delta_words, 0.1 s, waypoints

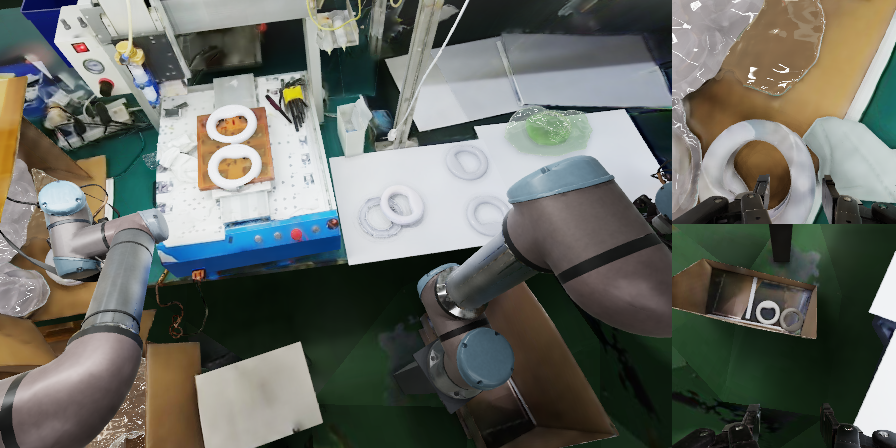R 750 858 371, 1 100 0, -52 0 85, 52. L -680 942 384, -41 91 5, 75 31 59, 46. Camera 1033, 0 91 42, 100 0 0

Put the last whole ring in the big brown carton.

R up 1 tipaway 0 open 1 L right 2 up 11 away 1 tipaway 1 open 1
